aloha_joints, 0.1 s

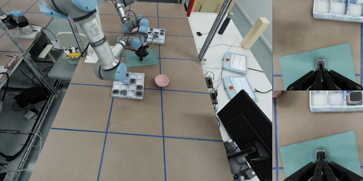R joints 27 -48 85 -86 107 162, 413 -64 31, -1 0 -100, -100 2 1, 0. L joints -27 -136 -82 -96 -108 -160, 417 44 31, 0 0 -100, 100 -2 0, 0. Camera 408 -1126 995, -2 57 -82, 100 6 2
[-0.468, -2.374, -1.426, -1.674, -1.887, -2.795, 0.00, 0.468, -0.843, 1.486, -1.501, 1.876, 2.820, 0.00]

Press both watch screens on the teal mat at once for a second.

[-0.470, -2.373, -1.433, -1.666, -1.886, -2.794, 0.46, 0.468, -0.843, 1.495, -1.510, 1.877, 2.818, 0.46]
